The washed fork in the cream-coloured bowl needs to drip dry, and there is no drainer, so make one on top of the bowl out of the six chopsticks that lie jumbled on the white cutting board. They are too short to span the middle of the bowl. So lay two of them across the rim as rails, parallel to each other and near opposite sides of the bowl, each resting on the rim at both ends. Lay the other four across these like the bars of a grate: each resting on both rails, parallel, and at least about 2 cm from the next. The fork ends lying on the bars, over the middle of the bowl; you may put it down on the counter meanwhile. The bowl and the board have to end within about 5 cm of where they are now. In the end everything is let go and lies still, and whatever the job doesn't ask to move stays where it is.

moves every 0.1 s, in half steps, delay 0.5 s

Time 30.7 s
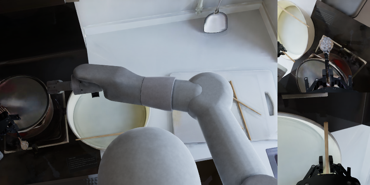C566 R462778378494592540488460591013e541700332 L409749330545588515432545442007e383687244

hold
hold
R526498500498494498500
R550498496498488494500
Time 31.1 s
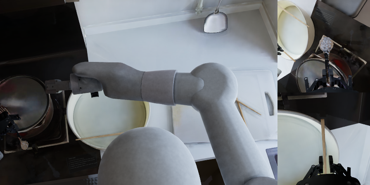C566 R463773378494591542487458590013e542693333 L409749330545588515432545442007e383687244

R568494497499482490500
R571494495497478490500
R574492497497478490500
R574492497497478490500
R572492497497478490500
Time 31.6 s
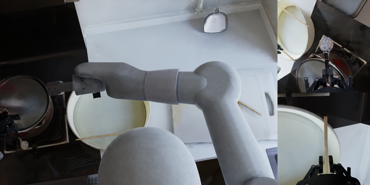C566 R468773377494591541482459589013e546690334 L409749330545588515432545442007e383687244

R572492497497478490500
R575492495497478490500
R575492493497478490500
R573492493495478490500
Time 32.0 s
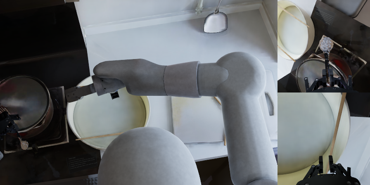C566 R480773375494593537466463587013e556683335 L409749330545588515432545442007e383687244

R573492495495478490500
R573492495497478492500
R573494493497478492500
R573496493495478492500
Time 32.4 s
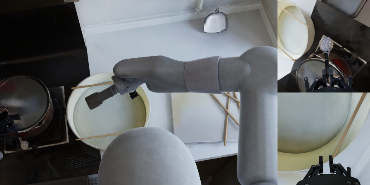C566 R494772374495594533449469580013e568675334 L409749330545588515432545442007e383687244

R573498493495478492500
R573500493496478494500
R571504493496476494500e566508479
R573508491495478492500e568520479
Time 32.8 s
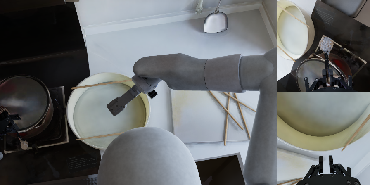C566 R509771372496596529434476571013e578669331 L409749330545588515432545442007e383687244

R569512487492480493500
R567514489492478495500
R569516491494478494500
R569516491494478494500e564536471
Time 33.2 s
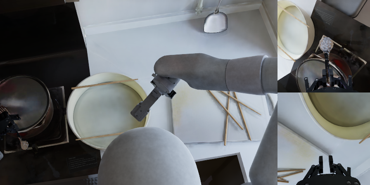C566 R523771370497597526421482558013e588666327 L409749330545588515432545442007e383687244

R569516491494476496500e568546469
R567522487492476497500
R567520487492474495500
R567516489492470493500e544532469
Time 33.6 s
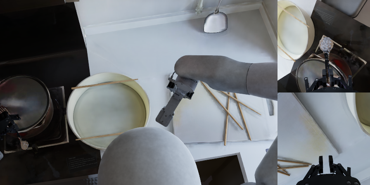C566 R539774368498598521410490542013e602669322 L409749330545588515432545442007e383687244

R567514493492468493500e544540469
R557518490490468495500
R551516492490468495500
R544512495490466495500
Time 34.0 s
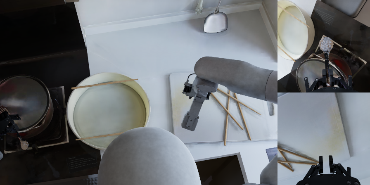C566 R551777366499599517403494525013e611674316 L409749330545588515432545442007e383687244

R540512495490466495500e515524487
R536510495490466497500e515526489
R533512492490466499500
R532510494490466497500
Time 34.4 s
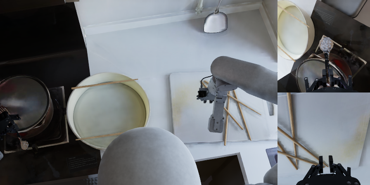C566 R563780365500599511400500500013e618679311 L409749330545588515432545442007e383687244

R526508496492470499500
R518506497494480500500
R516506495496488500500
R514504497496488500500
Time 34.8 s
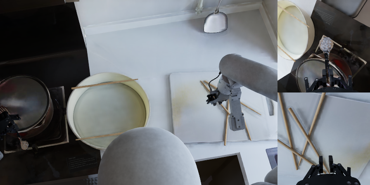C566 R572782363501600504404502473013e620682309 L409749330545588515432545442007e383687244

R512504497496490500500e496484504
R510504499498492500500e494478506
R512498505500492500500
R510498505500492500500
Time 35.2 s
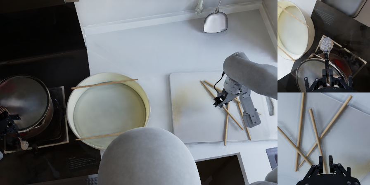C566 R577784363502600499411502455013e621684308 L409749330545588515432545442007e383687244

R512502499498492500500
R506502498
Re496490504
Re496488504
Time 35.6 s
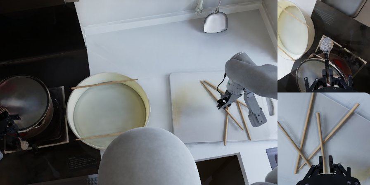C566 R579785362502600497415500448013e621683308 L409749330545588515432545442007e383687244

R498496504
R498498502
hold
hold
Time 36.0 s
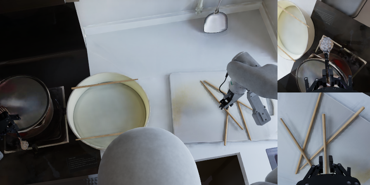C566 R581786362502600496417500445013e621683308 L409749330545588515432545442007e383687244

R489514517
R478528532
R478542526
R487550515
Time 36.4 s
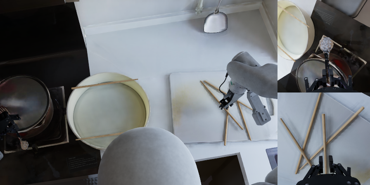C566 R581785362502600496417500444013e620682309 L409749330545588515432545442007e383687244

R496540504
R498528498
R498516498
R500510498
R500504498500500500487
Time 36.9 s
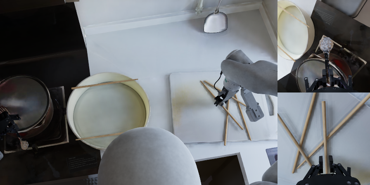C566 R578791367502600497417500445013e616683314 L409749330545588515432545442007e383687244

R500502498500500500487
R500502498498500500495
hold
hold
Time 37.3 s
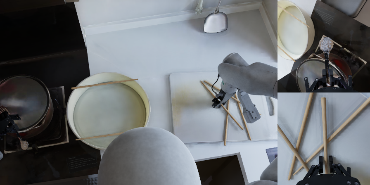C566 R577796368502600497417500445013e614685316 L409749330545588515432545442007e383687244

hold
R502490498
R502476498
R500442502
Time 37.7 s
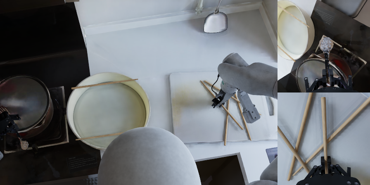C566 R577796368502600497417500445005e614685316 L409749330545588515432545442007e383687244

R498416504
R495440510
R495476510
R498496502
hold
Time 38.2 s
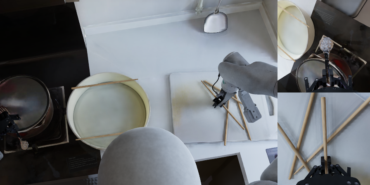C566 R578793367503600495417500444006e614684316 L409749330545588515432545442007e383687244

hold
hold
hold
R476490498502502500496
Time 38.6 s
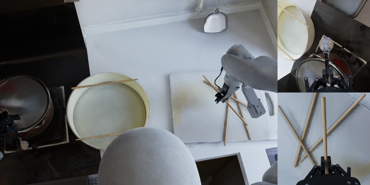C566 R578784367502600496417500444006e616681314 L409749330545588515432545442007e383687244

R452482497502504502496
R436476497502504502496
R434476497502506502496
R434476497502504502496
R436476495502504502496
R434478495502506502496
R434478495500506502496
R434478497500506500496
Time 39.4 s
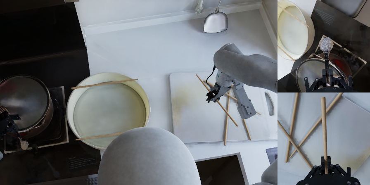C566 R568781366500600496414498448006e613678316 L409749330545588515432545442007e383687244

R434480497502506500496e469494518
R434482497502506502496e475502518
R428488491500506504496
R430492493500506502496
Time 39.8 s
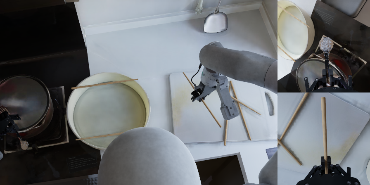C566 R554776364497600496412496453006e607673319 L409749330545588515432545442007e383687244

R430490495502506502496
R430492497502506502496e463506519
R428496495502506502496e462512521
R426502491500506504496
